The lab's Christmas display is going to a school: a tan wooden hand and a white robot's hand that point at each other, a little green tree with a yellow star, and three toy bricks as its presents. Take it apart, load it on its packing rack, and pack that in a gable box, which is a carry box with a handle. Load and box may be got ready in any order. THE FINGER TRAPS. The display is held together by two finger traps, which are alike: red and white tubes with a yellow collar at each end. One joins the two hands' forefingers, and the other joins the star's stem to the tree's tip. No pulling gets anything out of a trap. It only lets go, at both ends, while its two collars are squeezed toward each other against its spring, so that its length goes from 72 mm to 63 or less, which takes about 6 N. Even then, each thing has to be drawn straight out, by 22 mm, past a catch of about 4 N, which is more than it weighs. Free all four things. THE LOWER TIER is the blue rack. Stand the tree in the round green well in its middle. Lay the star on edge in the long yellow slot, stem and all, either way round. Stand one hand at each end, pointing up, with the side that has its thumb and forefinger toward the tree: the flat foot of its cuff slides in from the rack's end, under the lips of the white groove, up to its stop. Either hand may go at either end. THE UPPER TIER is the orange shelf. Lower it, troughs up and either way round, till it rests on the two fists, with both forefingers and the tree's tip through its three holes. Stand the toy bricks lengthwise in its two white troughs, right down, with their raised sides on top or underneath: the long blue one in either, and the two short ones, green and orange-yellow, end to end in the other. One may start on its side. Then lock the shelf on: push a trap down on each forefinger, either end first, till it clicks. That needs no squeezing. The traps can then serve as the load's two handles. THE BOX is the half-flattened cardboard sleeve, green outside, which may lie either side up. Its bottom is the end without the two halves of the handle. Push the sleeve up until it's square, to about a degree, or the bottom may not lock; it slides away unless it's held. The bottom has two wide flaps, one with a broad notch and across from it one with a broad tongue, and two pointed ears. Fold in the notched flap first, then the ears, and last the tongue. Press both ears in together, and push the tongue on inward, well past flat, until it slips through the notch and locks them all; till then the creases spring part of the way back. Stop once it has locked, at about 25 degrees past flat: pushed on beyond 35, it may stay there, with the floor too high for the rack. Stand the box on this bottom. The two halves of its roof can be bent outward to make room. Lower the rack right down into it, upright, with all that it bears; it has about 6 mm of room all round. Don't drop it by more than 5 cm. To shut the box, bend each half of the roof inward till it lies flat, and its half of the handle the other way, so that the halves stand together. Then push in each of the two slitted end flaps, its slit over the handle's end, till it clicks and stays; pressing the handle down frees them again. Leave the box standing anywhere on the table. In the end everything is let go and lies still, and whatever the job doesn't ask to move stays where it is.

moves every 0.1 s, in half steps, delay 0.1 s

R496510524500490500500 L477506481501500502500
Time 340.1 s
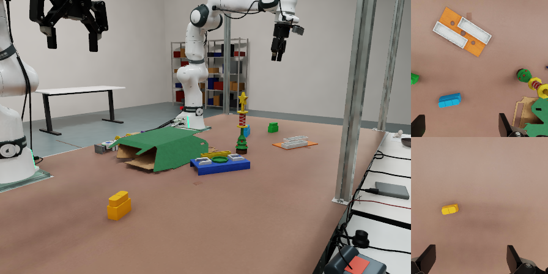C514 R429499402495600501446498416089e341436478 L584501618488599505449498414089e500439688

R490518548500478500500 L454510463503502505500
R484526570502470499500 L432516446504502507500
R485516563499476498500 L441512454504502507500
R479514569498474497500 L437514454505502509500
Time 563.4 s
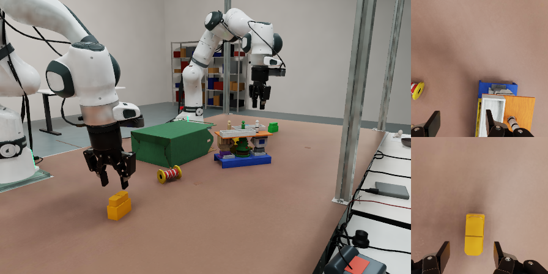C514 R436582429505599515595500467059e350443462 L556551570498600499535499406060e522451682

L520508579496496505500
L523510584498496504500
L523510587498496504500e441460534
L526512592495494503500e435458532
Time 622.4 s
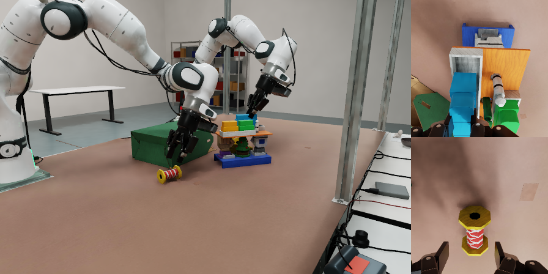C514 R468586494464588470564500423061e391468487 L542557554453587487530502405024e527462667

L503520486
L503522489
L503520489
L503516489
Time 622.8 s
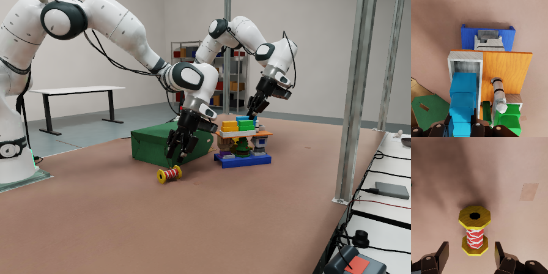C514 R468586494464588470564500423061e391468487 L543560553453587487530502405024e528462666

L501512490
L501508490
L501506490
L501508490
L501508490
L501508490
L501508490
R493520493 L500506493
R486540485 L501504497
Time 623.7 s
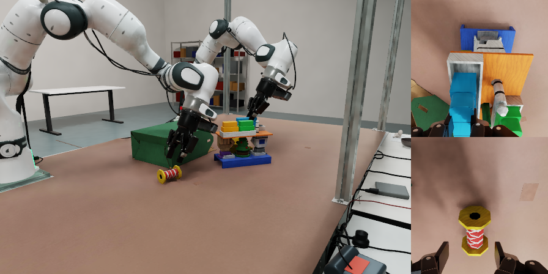C514 R468586494464588470564500423061e391468487 L543560553453587487530502405024e528463666

R481556481 L501504497499500498515
R478566476 L502504499499500498515
R480564475 L502504499499500498515
R483556475 L502502499499500498509
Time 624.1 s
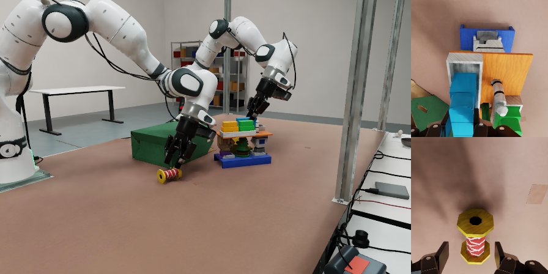C514 R465592492462587469565501424061e392470486 L543561553453587487530502405035e528463666

R486540481501502495500 L515474502
R491528485501502495500 L530448507
R493520488500502493500 L544422511
R495516489500502493500 L549408522502494499523
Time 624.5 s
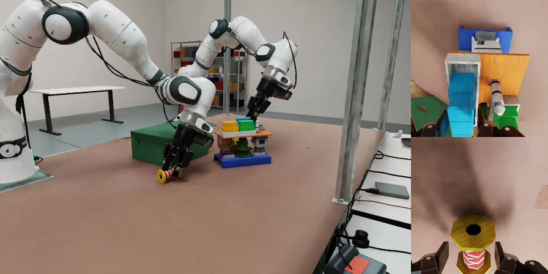C514 R463598490462587470564501423061e393471485 L544559553453587486531501405039e528463667

R495516489 L550406528502488499523
R495512489 L534432533502474499523
R495510489 L517460536501462502509
R495508489 L500482538499452503500
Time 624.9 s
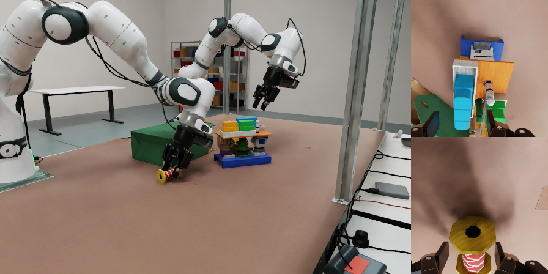C514 R463599490462587470564501423061e393471485 L552548555457588483537500407062e526459670

R496508490 L492496540498448501500
R496508490 L490500546500446500500
R496508490 L490498548500444500500
R496508490501500495460 L492496549500442500500
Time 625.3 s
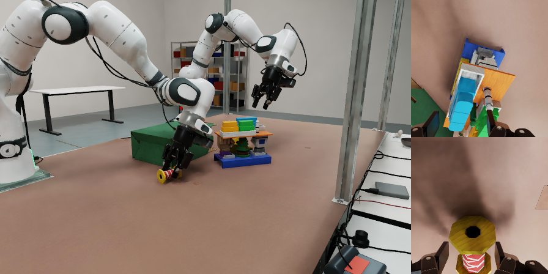C514 R463599490462587470564501423061e393471485 L554549558462588472558499419062e521453675

R496508490501500495460 L495494550499442498500
R494506490501500497460 L496496551501444497500
R495502491501500497460 L496498554501444497500
R496500493501500497470 L491502562499446498500
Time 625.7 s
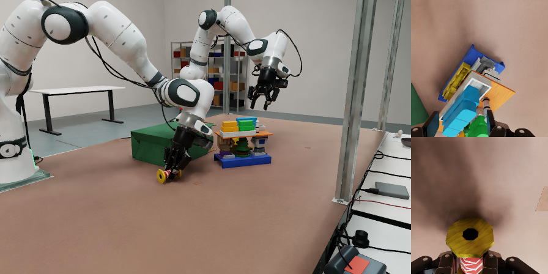C514 R463600490463588470564501423029e393471485 L554551563471588463577498437062e513446680

R496500493501500497471 L490506567497448499500
R496500493501500497471 L485512579498452501500
R496500493 L483518588498454501500
R499470494 L483518590498458501500
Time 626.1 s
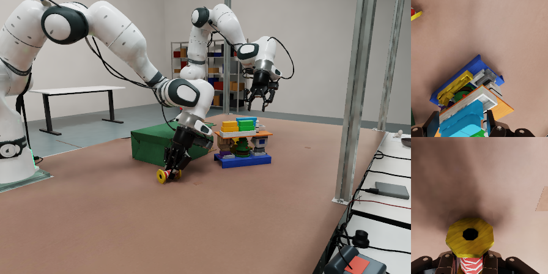C514 R463600490463588470564501423029e393471485 L552554571480588456590498456062e503441684

R501440497500502496490 L480518590497464499500
R500422500 L482514581496472498500
R505418511499506487490 L480516582496474498500
R505424523497510480490 L479518585495476499500
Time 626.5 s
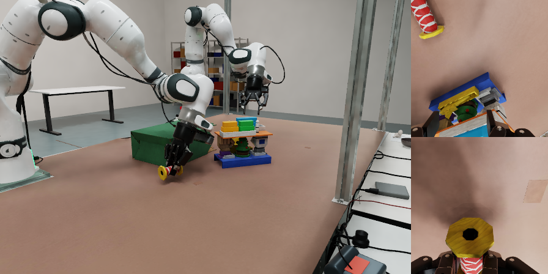C514 R465594488466589469564497423029e391468485 L549560582487587453596499472062e494438686

R502440529498514478490 L479518581495478499500
R503452536499516475490 L479520585493480497500
R506460536499516472490 L478520586493480497500
R510462536499516472490 L477520589493482497500
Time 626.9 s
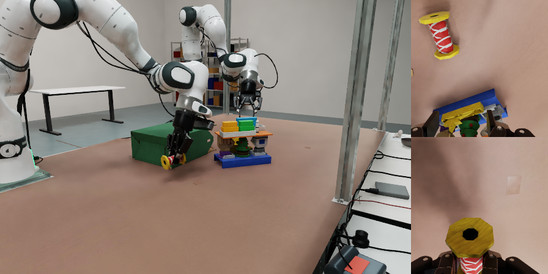C514 R468586491476592469558488420029e385461486 L546566593490586450598500481062e486436688

R512460535497516472490 L475520590495482499500
R514456534496516470490 L477520589493482497500
R515456533495516468490 L476520587492482498500
R519452531493516465490 L475526581492482498500
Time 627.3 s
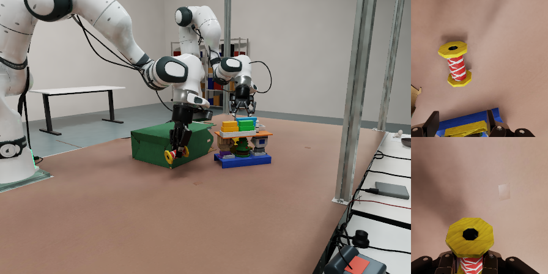C514 R471582495488595470548479415029e381456488 L542573607494586449599501489062e481436690

R522450531491518463490 L473532575492482498500
R517456525492516467490 L479524557492484498500
R519456524495516468490 L487534517493488497500
R520456521496516467490 L497546483493492497500
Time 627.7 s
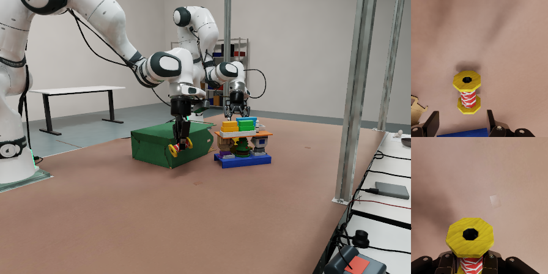C514 R475576500502595468536469412029e376451490 L537580618497585447600502496062e479435691

R521456520497516469490 L501554460495494496500
R525450522499518463490 L501546460
R531444528500520458490 L503532463
R533440531501520452490 L508514471497496502500
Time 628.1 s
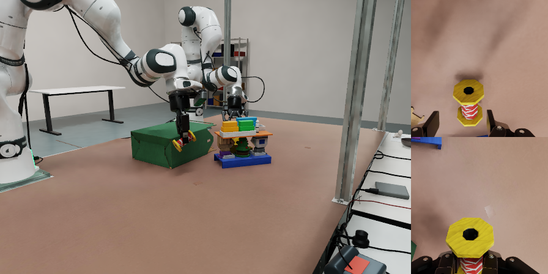C514 R479571504515593467523464409029e372448492 L536586617499584446600499498062e487436688

R533438534503522451490 L511500479496494500500
R536434536505522450490 L511492484496494500500
R540432539505522450490 L511490487495494499500
R549430542508522451490 L512490488496494498500
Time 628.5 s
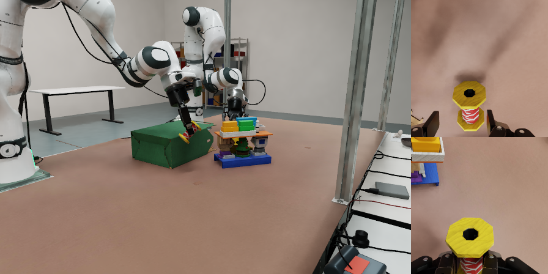C514 R484564509535587466504463407029e367445494 L536589615498584446600501497062e492437687

R557430547508522451490 L512490488496494498500
R543446532507516465490 L512490488495494499500
R551446534505514466490 L509490488495494499500
R565442538507514465490 L509490488495494499500
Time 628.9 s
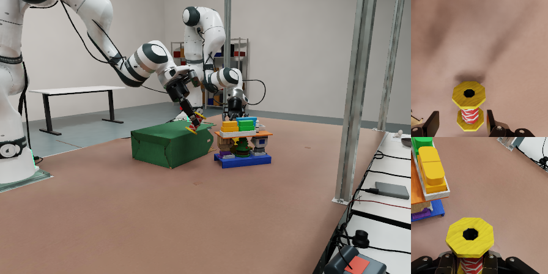C514 R490557516550580466487468406029e365444497 L536589615498584447600501497062e492437687

R567444537507512465490 L509490488495494499500
R575444543510512466490 L509490488495496499500
R581446549510512466490 L509490488495496499500
R587450550510512466490 L509492488
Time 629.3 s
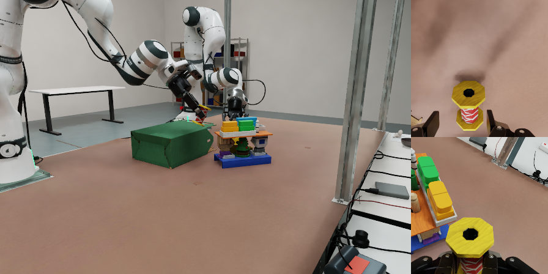C514 R496550521560572466477474406029e365444498 L536588615498584446600501498062e492437687

R593452553510512466490 L508492490
R597454555509514464490 L508492490
R599452554509514464490 L506492491
R602452555508516463490 L506492491
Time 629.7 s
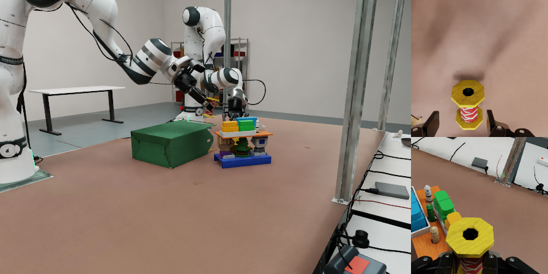C514 R505544529570563467470485406029e368447501 L536588615498584446600501498062e492437687

R602452555509516462490 L506492491
R594456550507514465490 L506492491
R581486540507512473490 L506492491
R567510529504510479490 L506494491
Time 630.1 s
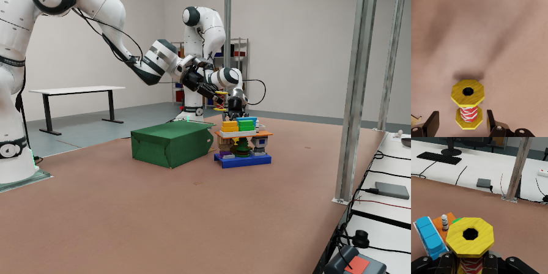C514 R516538537578553467463496407029e374451504 L536588615499584446600500499062e492437687

R553516517501508483490 L506494494
R542522507500508488490 L502496496
R533516504499506491490
R529510501498506492490
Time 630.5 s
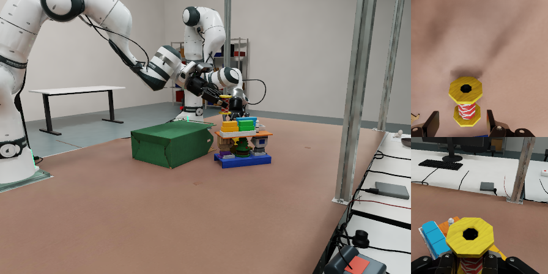C514 R520543539580550467462500408029e378455507 L537588614500584445600500499062e492437687

R527506502498506492490
R525504503498506492490
R525504503495506491490
R525504503495504491490
